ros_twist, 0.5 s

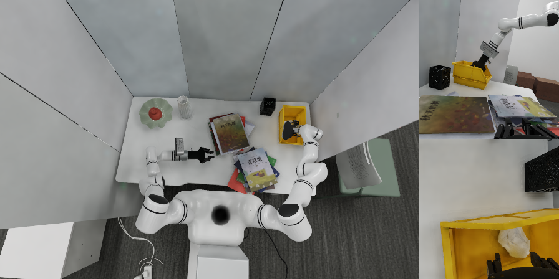R 516 -438 74, 43 -8 -90, 90 -7 44, 52. L 303 47 132, 13 -97 -22, -97 -17 16, 16. Camera 16 49 1310, 30 1 -95, 6 -100 0

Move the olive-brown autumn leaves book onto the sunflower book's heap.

right_twist: {linear: {x: -0.060, y: 0.030, z: 0.134}, angular: {x: 0.03, y: 0.01, z: -0.05}}
right_gripper: {position: 0.053}
left_twist: {linear: {x: 0.054, y: -0.008, z: -0.016}, angular: {x: 0.20, y: 0.40, z: 0.49}}
left_gripper: {position: 0.015}
